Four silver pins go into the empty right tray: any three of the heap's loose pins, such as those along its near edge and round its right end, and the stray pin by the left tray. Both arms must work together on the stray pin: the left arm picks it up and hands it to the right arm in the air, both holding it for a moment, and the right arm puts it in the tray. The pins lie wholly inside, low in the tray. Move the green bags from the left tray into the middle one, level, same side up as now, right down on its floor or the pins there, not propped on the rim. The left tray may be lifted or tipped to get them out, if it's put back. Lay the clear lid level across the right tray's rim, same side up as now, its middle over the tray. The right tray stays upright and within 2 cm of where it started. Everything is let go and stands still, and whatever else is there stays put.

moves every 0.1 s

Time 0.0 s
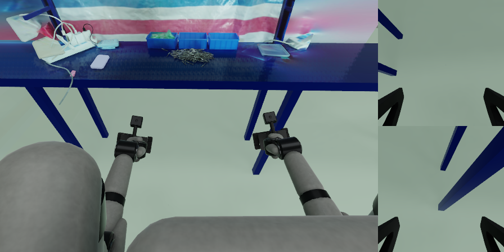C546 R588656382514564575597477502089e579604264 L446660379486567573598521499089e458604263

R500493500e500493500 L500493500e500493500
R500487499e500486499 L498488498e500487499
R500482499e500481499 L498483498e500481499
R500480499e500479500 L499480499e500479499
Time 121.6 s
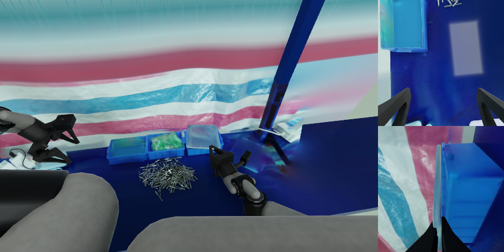C545 R524639362460506591501600494004e596595261 L414619337546588506513500401073e413529260

R500501500500500500535
R500501500500500500535
R500501501500500500526
R500500501500500500507
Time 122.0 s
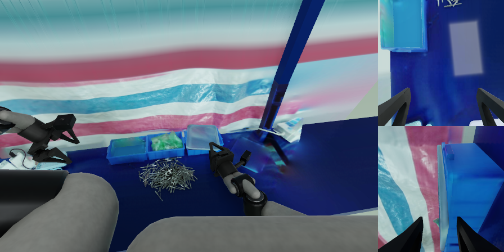C545 R524639362459506591502600495037e596594261 L414619337546588506513500401073e413529260

hold
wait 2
R504501491
R509502482
R514504472500499499500
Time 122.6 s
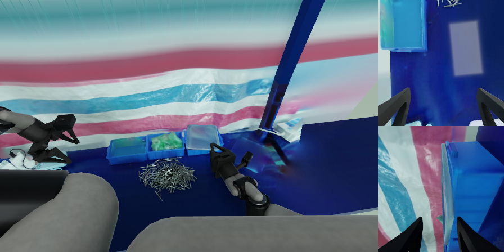C545 R526638358459504591501600496037e599593259 L414619337546588506513500401073e413529260

R517506467499498499500
R517495469496497497500
R516485472493497496500
R518480476491498495500e531470490
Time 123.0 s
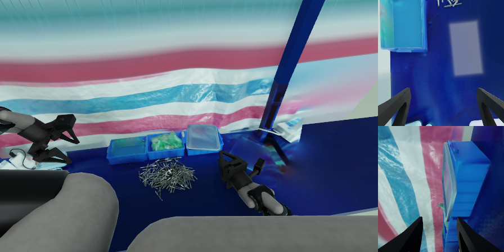C545 R532633347455510589505599491037e609586254 L414619337546588506513500401073e413529260

R519481476491498494500e529467491
R512493483494499496500
R507504493497500498500
R503506497
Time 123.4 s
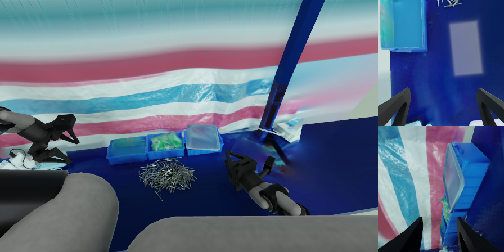C545 R535628343454517587510599486037e616578252 L414619337546588506513500401073e413529260

R502505498
R501504498
R501504498
R501504498
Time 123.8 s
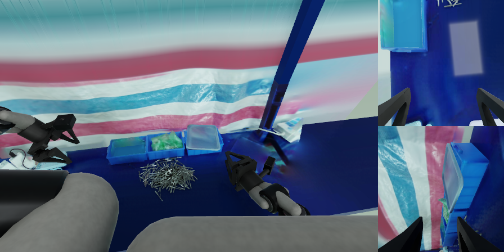C545 R535629343454517587509599486037e616578252 L414619337546588506513500401073e413529260

R501503499
R501502499
R501502500
hold
hold
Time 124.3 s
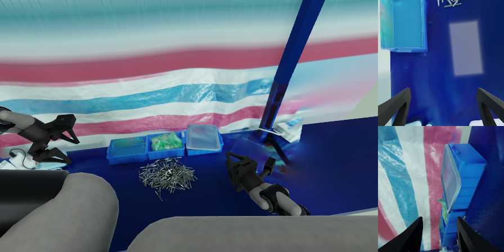C545 R536629343455518587510598485037e616578252 L414619337546588506513500401073e413529260

hold
hold
hold
hold
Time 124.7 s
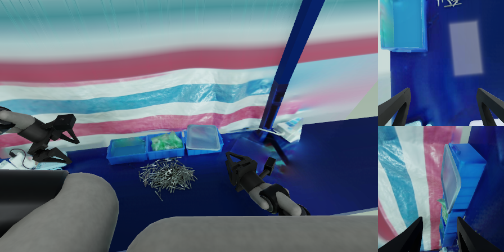C545 R536629343455518587510598485037e616578252 L414619337546588506513500401073e413529260

hold
hold
hold
hold
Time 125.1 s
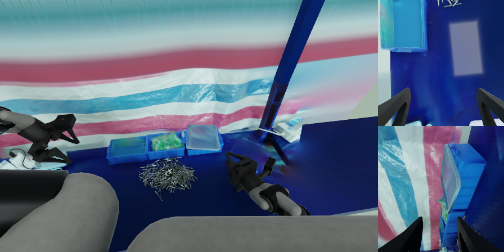C545 R536629343455518587510598485037e616578252 L414619337546588506513500401073e413529260

hold
hold
hold
hold
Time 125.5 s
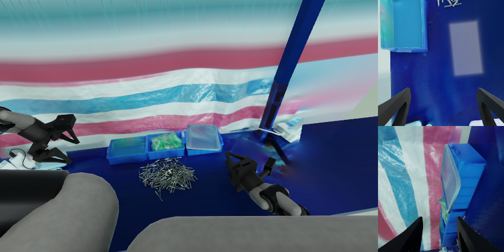C545 R536629343455518587510598485037e616578252 L414619337546588506513500401073e413529260

done
